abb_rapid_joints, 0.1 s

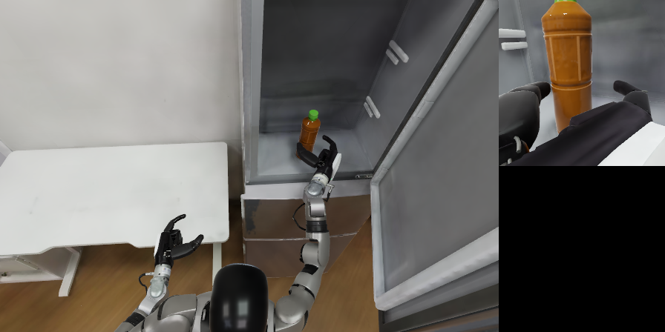R joints -76 -43 22 39 44 38 -32, 561 -236 406, 90 42 8, 42 -90 -3, 90, tips -2 56 197, 2 167 200, -6 101 122, -28 105 122, -47 110 119. L joints 42 54 -10 -32 -45 -22 25, 282 190 236, 71 -69 15, 70 72 -1, 94, tips 19 52 197, 23 165 202, 23 99 124, 44 101 121, 65 103 122. Camera -104 -36 1087, 62 3 -78, 6 -100 1
T_ROB_R: MoveAbsJ [-75.7,-42.6,22.3,38.5,44.3,37.7,-32.2], vmax, fine, tool0;
T_ROB_R: g_MoveTo 90.1;
T_ROB_R: Set_thumb [-2.2,56.2,197.5];
T_ROB_R: Set_index [1.8,166.5,199.5];
T_ROB_R: Set_middle [-6.3,101.2,121.8];
T_ROB_R: Set_ring [-27.6,104.9,121.6];
T_ROB_R: Set_little [-47.2,110.1,119.4];
T_ROB_L: MoveAbsJ [41.6,53.8,-9.7,-32.3,-44.7,-22.4,25.2], vmax, fine, tool0;
T_ROB_L: g_MoveTo 94.4;
T_ROB_L: Set_thumb [19.3,52.2,197.0];
T_ROB_L: Set_index [23.1,165.2,201.6];
T_ROB_L: Set_middle [23.2,99.0,124.0];
T_ROB_L: Set_ring [44.2,100.7,121.3];
T_ROB_L: Set_little [64.9,102.6,121.9];

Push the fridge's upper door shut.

T_ROB_R: MoveAbsJ [-68.0,-50.6,16.0,17.3,52.0,47.7,-39.0], vmax, fine, tool0;
T_ROB_R: g_MoveTo 100.6;
T_ROB_L: MoveAbsJ [42.3,54.2,-10.0,-32.5,-44.1,-22.0,25.2], vmax, fine, tool0;
T_ROB_L: g_MoveTo 100.7;
T_ROB_L: Set_thumb [19.3,52.8,197.0];
T_ROB_L: Set_index [23.1,164.7,201.6];
